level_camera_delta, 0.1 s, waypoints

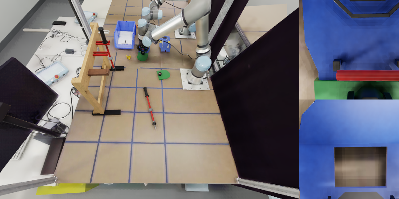R -19 882 1227, -1 100 0, 99 1 -12, 67. L -43 875 1024, 0 100 1, 99 0 -13, 30. Camera 914, 3 88 47, 100 -3 0

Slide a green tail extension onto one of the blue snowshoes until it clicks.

R501501501500500500460 L500500505500500500470
